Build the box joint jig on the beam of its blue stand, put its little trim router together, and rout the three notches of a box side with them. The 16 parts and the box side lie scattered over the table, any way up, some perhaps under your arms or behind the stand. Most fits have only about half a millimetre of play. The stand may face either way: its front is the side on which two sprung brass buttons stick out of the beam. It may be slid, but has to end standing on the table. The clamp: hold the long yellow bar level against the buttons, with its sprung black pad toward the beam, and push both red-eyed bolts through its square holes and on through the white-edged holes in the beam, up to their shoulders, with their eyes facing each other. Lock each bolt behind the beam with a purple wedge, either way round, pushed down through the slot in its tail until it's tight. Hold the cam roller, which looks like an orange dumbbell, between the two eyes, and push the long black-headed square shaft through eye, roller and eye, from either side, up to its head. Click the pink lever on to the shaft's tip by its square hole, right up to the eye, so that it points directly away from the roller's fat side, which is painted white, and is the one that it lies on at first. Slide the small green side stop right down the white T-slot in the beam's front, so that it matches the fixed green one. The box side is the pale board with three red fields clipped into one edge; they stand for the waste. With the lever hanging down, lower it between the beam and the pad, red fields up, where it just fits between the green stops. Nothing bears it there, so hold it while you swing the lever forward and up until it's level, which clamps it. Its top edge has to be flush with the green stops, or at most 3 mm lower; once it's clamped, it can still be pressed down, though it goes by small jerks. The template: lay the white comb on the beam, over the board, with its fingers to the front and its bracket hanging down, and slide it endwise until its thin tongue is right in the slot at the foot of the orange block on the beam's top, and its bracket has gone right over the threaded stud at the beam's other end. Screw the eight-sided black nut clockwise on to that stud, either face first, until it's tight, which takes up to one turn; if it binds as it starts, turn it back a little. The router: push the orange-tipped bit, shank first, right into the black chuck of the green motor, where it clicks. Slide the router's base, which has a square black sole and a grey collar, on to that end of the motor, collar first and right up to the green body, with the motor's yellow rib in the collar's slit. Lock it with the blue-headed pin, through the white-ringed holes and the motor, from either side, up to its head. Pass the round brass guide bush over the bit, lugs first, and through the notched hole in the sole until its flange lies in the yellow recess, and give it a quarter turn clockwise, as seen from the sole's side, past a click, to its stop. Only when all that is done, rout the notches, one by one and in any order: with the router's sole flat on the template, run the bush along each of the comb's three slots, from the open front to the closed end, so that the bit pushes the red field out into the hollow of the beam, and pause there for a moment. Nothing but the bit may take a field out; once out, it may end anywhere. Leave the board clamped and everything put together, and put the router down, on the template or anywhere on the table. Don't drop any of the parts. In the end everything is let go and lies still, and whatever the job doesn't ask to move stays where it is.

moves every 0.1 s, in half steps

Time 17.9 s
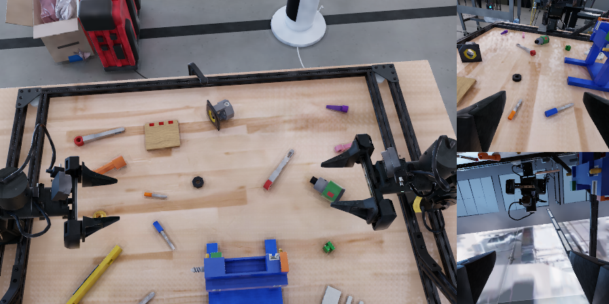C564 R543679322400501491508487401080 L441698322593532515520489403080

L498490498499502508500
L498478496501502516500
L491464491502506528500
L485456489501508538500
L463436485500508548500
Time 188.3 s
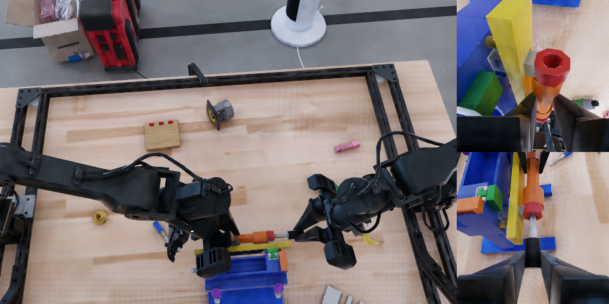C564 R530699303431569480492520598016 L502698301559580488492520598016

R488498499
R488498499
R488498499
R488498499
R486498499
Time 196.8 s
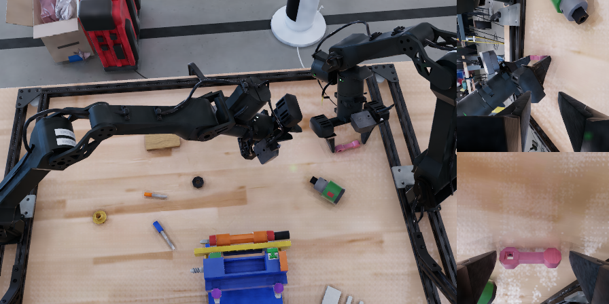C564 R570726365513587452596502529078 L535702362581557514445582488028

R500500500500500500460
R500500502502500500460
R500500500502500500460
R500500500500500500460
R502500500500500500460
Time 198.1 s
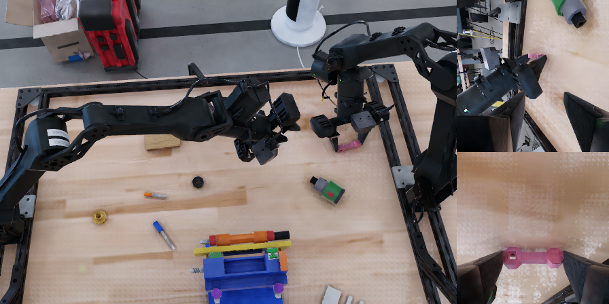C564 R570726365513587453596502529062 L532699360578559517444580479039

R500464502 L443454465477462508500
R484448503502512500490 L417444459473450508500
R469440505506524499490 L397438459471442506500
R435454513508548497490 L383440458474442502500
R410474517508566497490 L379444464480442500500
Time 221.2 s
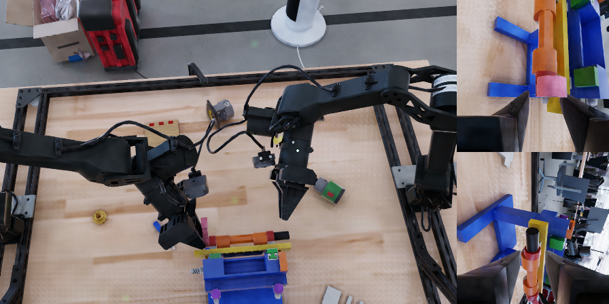C564 R523694310482537409503407462026 L484698301555564446507432427031

L472470526
L476472522
L481482516
L491490507
L498496502
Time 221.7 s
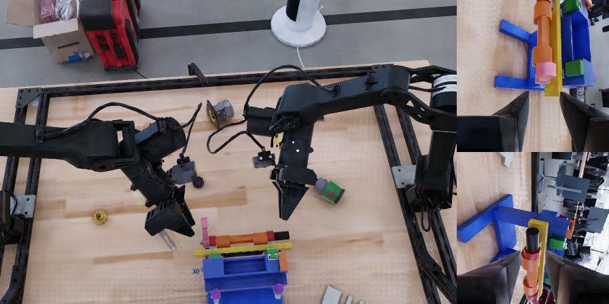C564 R523694310482537409503407462026 L479693305555564446507432427031

hold
hold
hold
L484504497502500498469
L470506493504498498469
L479514492519494492482
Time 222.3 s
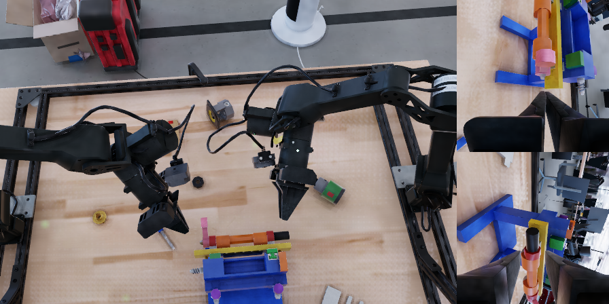C564 R523694310482537409503407462026 L476693304556564447506433426000

L495522492531488485500
L509516493540478473500
L514506495543472467500
L512486495538468459500
L506470499532464455500
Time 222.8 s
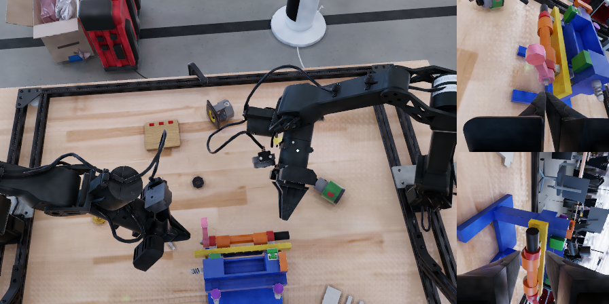C564 R523694310482537409503407462026 L478695302580557484509461408000

L502464502521466460500
L506462504513470465500
L509470507506478472500
L514476505504484478500
L507488507503492490500
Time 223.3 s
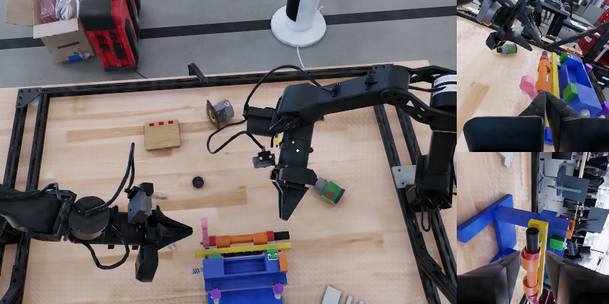C564 R523694310482537409503407462026 L480687303593535506518467408000

hold
hold
hold
hold
hold
L510498501
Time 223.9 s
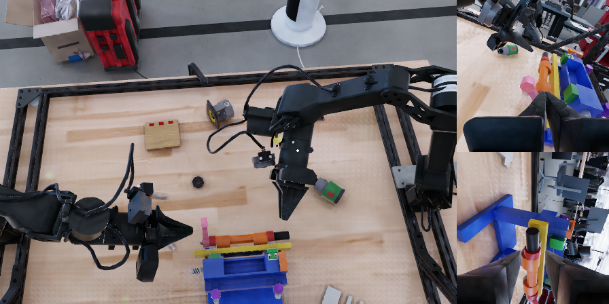C564 R523694310482537409503407462026 L480687303593535506519467408000

L518502502
L524500502
L524498502
L524496502
L522500504
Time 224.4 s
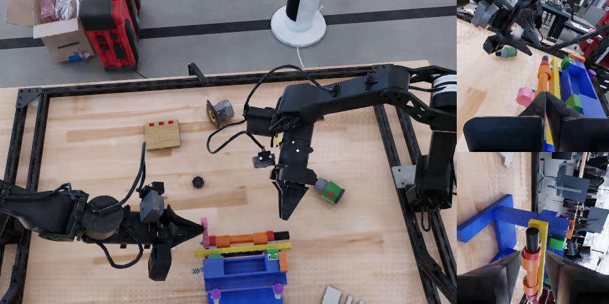C564 R523694310482537409503407462026 L485687303593535506519467408000

L514502505
L504506504
L501506506
L499506506
L499506510
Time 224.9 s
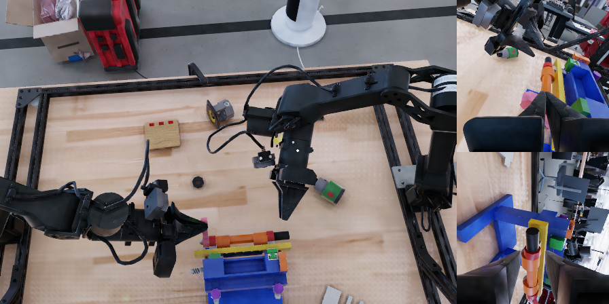C564 R523694310482537409503407462026 L486688305593535506519467408000

L499508514
L498514522
L500518526
L500526524
L500528520
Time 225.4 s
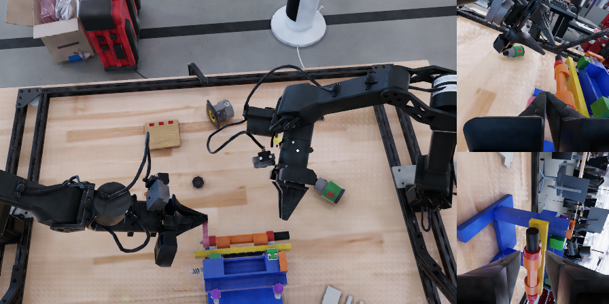C564 R523694310482537409503407462026 L486692310593535506519467408000

L499532514
L499534510
L500536504
L500536502
L501534494
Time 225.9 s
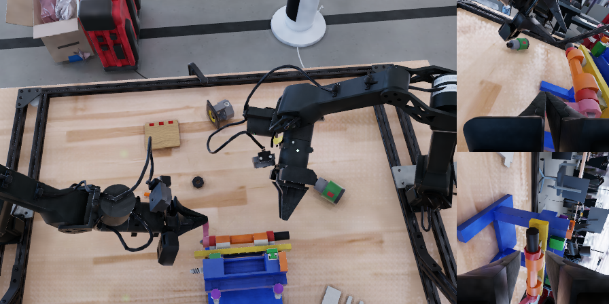C564 R523694310482537409503407462026 L486701312593535506519466408000

L501534490
L501532484
L501530484
L502528478
L502526474
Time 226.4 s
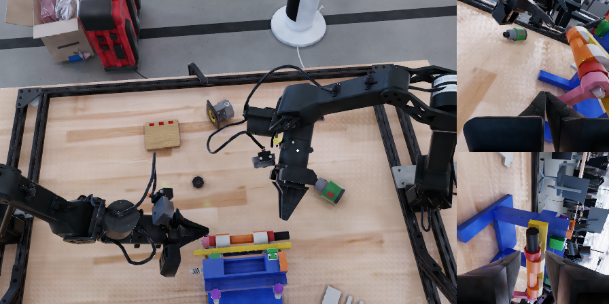C564 R523694310482537409503407462026 L486708308593535506518467407000

L502518478
L501512484
L501506492
L502500496
hold
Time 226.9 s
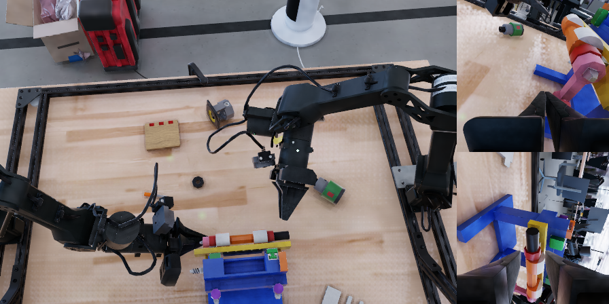C564 R523694310482537409503407462026 L486710304593535506518467407000

hold
hold
hold
L482502502500500500540
L465502507500500500540
L463510533507500509540
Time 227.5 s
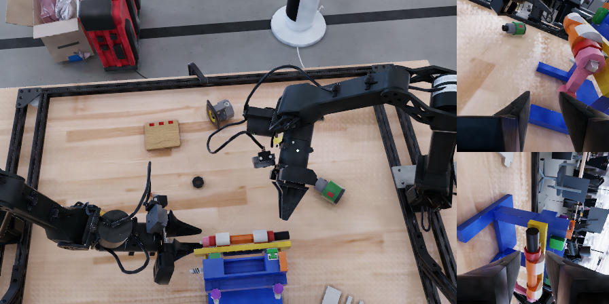C564 R523694310482537409503407462026 L482711306593536507519468407036

L469516560517498517540
L484528597526498530537
L498532618531498539523
L495524632527502542508
L481518629523504542500
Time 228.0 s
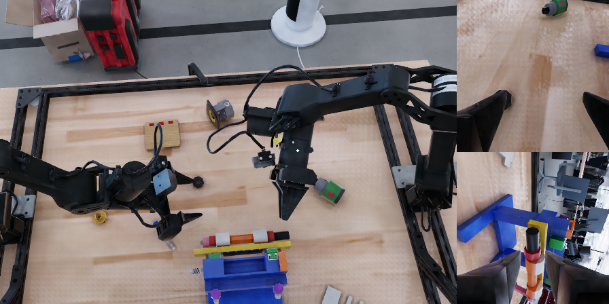C564 R523694310482537409503407462026 L478717333579559517525494403079

L461510627515506539500
L450506622511506539500
L432496613503508536500
L423488604499510534500
L410476593494510528500
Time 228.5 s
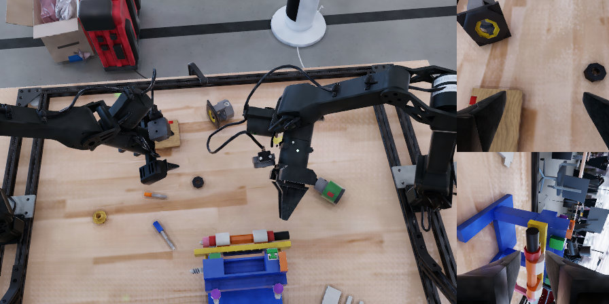C564 R523694310482537409503407462026 L463717361557580515518505402079

L403468582490510523500
L417484561489508515500
L436500545489506509500
L476522524494504503500
L501536508
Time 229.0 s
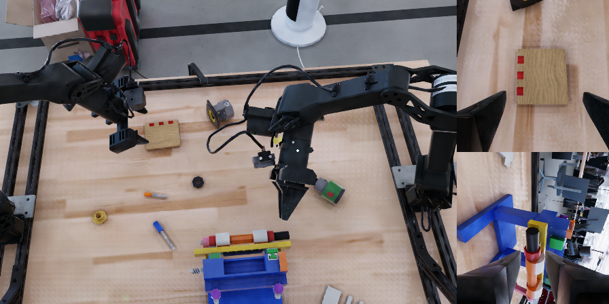C564 R523694310482537409503407462026 L448716374550587505512499401079

L510526499
L504508500
hold
hold
L504510500
L508518503500498500500
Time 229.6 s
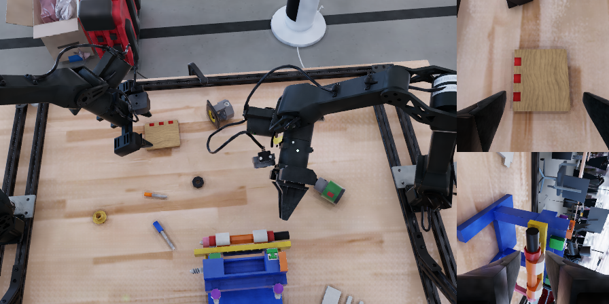C564 R523694310482537409503407462026 L449719374550586505512499401079

L510532503
L514542503500496500500
L512538503
L508528501
L504514500
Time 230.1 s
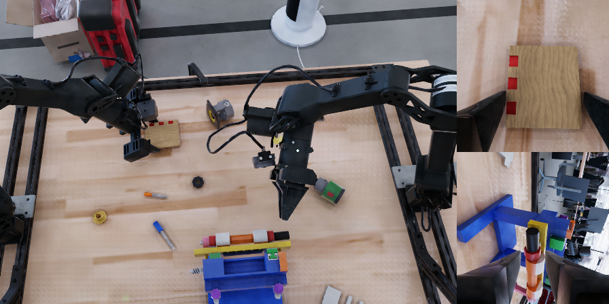C564 R524694310482537409503407462026 L452727374550586506514499401079

L500506500
hold
hold
hold
L500500498500500502460
L500500498500500500460
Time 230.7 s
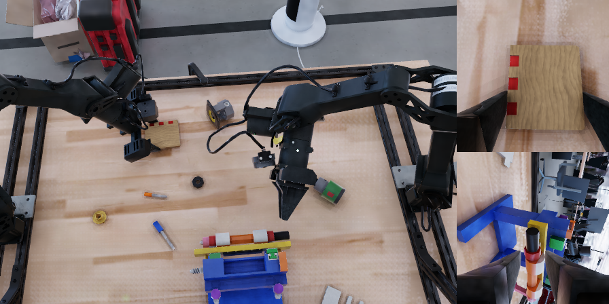C564 R524694310482537409503407462026 L452728374550586506514499401074

L500500500500500500460
L500502500500500500460
L500500502500500500460
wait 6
R497488512506504501500 L500484500
R494474528512506499500 L500468500
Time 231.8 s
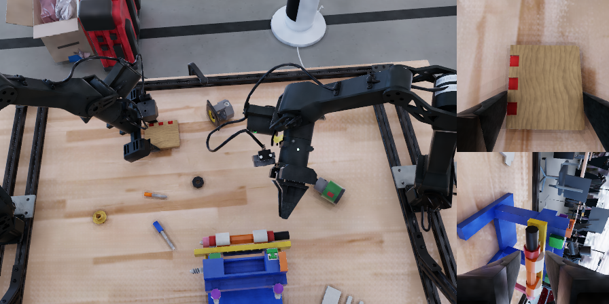C564 R523693312481539410503408460026 L452726374549587506514498401074

R490460547522512498500 L502442494504504500490
R491452561530516497500 L503424492506506499490
R476464576544530498500 L505412470522522496490
R461480585552542496500 L506410452539534493490
R444480588548556502500 L526420448549542492490
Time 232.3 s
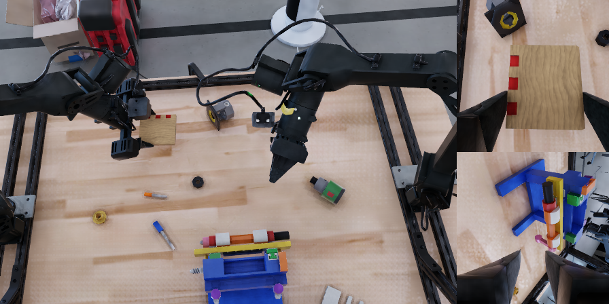C564 R517685330463566435486427433026 L453708367553584512497517401074

R436472589540564507500 L544430458549544492490
R437454585529566516500 L558434461551542490490
R441438585522568522500 L564434459551542488490
R448440570514558523500 L572436458551540486490
R453448556508548523500 L578436460552540484490
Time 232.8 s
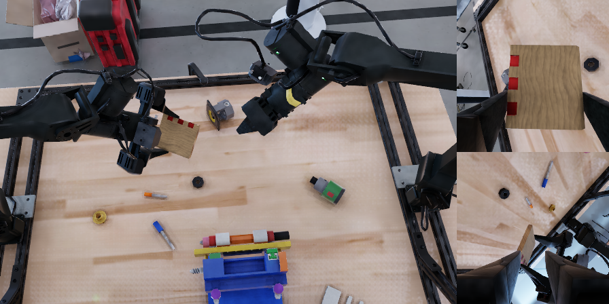C564 R503673349431569478460439432026 L467694358566572522468553421074

R460486527503526514500 L577448470545532486490
R463516505502510504500 L572458478539526487490
R480518496 L555474485529518490490
R494506499 L543478486521516492490
L523488494510508497490
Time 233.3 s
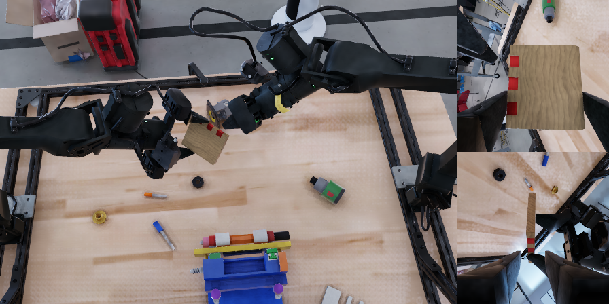C564 R497673351425565488456438435026 L483685352578557526460577451074

L508494497
L500494500
L500496500
L502494500
L502494500
hold
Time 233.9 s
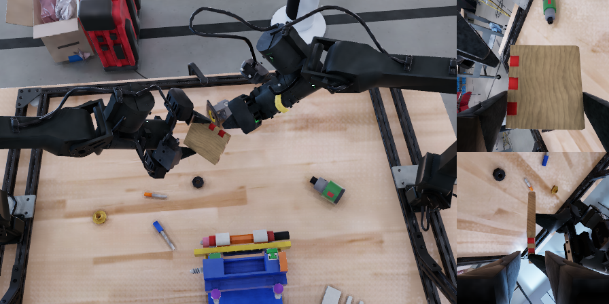C564 R497673351425565488456438435026 L484684352578557526459577451074

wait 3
R496504500
R492508499
R486514497498500502500
R482518495
R480520496
R478518494
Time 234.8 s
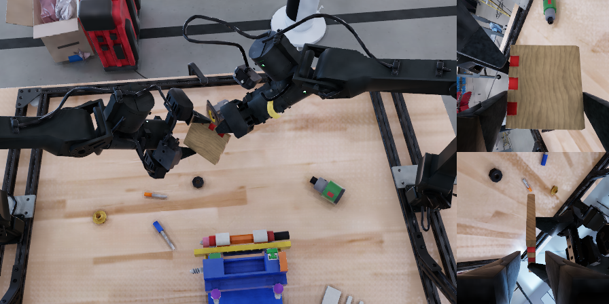C564 R493677351425565487457437436026 L484684352578557526460577451074

R482514496
R486510499
R494504499
hold
hold
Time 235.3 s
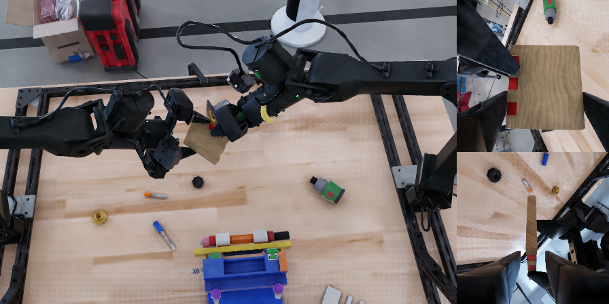C564 R491679350425565487457437436026 L484684352578557526460577451074

hold
R500498500502500500474
R500500500500500500474
R500500502500500500485
R500500500500500500491
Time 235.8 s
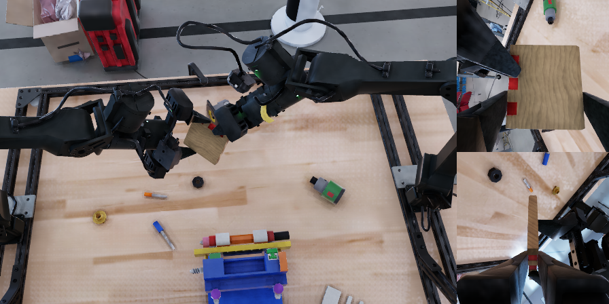C564 R491679350425565487456437436010 L484684352578557526460577451074

R500500498500500500491
R500500500500500500491
R500500500
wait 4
L500498500502500498514
L500500500502500500507
L500502500500500500506
hold
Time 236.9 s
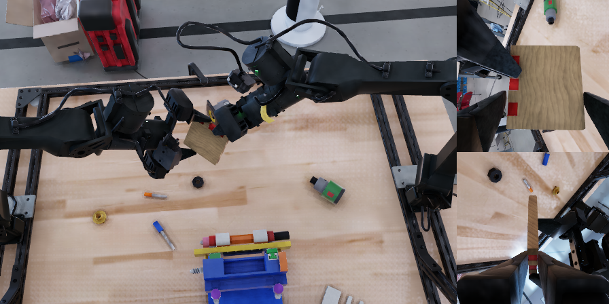C564 R491679350425565487456437436010 L484684352578557526460578452079

hold
hold
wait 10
R506506499508498497491
R512514497519498494491
R523520494531496489491
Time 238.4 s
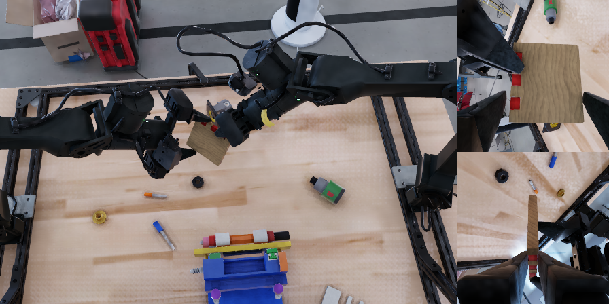C564 R492680350427568492455444430010 L484684352578557526460578452079

R533524493540494483491
R547526496550492476491
R556526497558490473491
R562522501563486471491
R566516506563484469491
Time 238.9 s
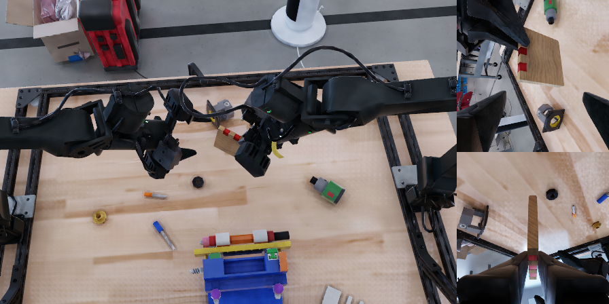C564 R505685349443580520458492410010 L484684352578557526460578452079

R560502499561480469491
R555492491559478469491
R530468454546470476491
R510452425534464481491
R486446399507468491491 L486492495
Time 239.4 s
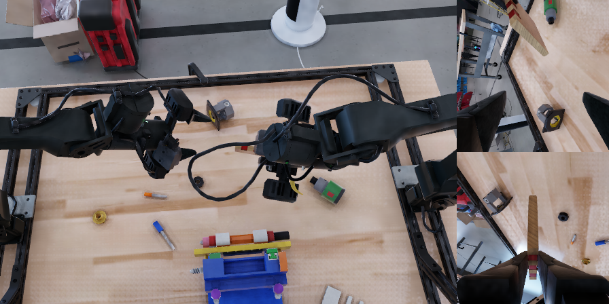C564 R513679340451578539483534408010 L484684352578557526460578452079

R471452389486476497491 L473480492
R470460383474480500491 L477478466498508504500
R474460377470480499491 L489480445496514506500
R484460376468482497491 L520486411492526505500
R490462375466484495491 L545496393492534505500
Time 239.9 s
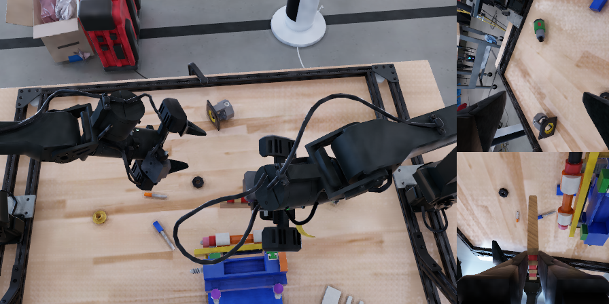C564 R506667308448585510502513401010 L483679338579560514452575454079

R499476392472486494491 L554506382491536507500
R504490408476486494491 L552510384491534509500
R502516448486492497491 L541512397491530507500
R502534480 L530510410491526507500
R500526498 L517508435496518506500
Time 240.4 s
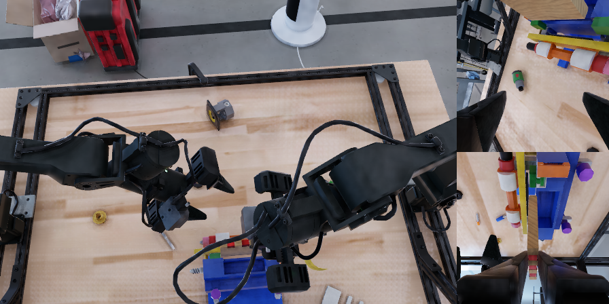C564 R507669293450587495509500400010 L493682314576564491437569463079

R500506500 L512506451498514504500
L506504474498506502500
L503502492
hold
hold
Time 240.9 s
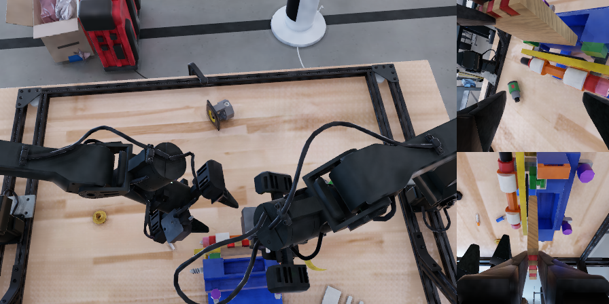C564 R507669293450587495509500400010 L494682308574566486434567466079

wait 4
R502502500500500504491
R502502502499500510491
R502504504499500512491
R502504504499500514491
R502508502499500508491
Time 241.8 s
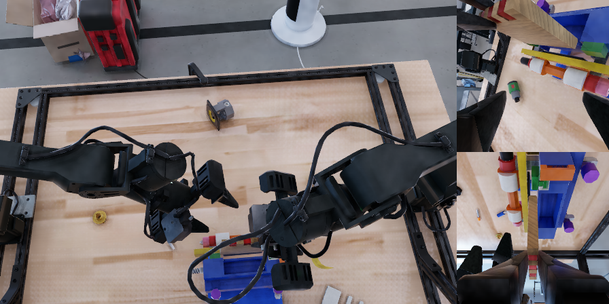C564 R507670294443582495508499400010 L494682308574566486434567466079

R500510500
R500512500
R500512500
R502508500
R504504500
